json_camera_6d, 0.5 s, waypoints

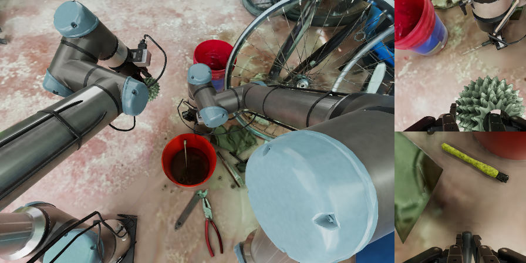R 0 -48 832, -2 41 91, -98 19 -11, 17. L -186 -187 667, 22 14 97, -10 99 -12, 38. Camera 766, 2 -41 -91
{"right": {"position": [0.000, -0.048, 0.832], "rotation": [0.219, 0.890, -0.400, -0.975, 0.189, -0.113], "gripper": 0.017}, "left": {"position": [-0.186, -0.187, 0.667], "rotation": [0.970, 0.071, -0.231, -0.102, 0.987, -0.121], "gripper": 0.038}}

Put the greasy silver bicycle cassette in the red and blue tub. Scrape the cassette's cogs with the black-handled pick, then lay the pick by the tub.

{"right": {"position": [0.000, -0.043, 0.842], "rotation": [0.219, 0.890, -0.399, -0.975, 0.189, -0.113], "gripper": 0.004}, "left": {"position": [-0.186, -0.187, 0.667], "rotation": [0.970, 0.070, -0.232, -0.100, 0.988, -0.121], "gripper": 0.000}}
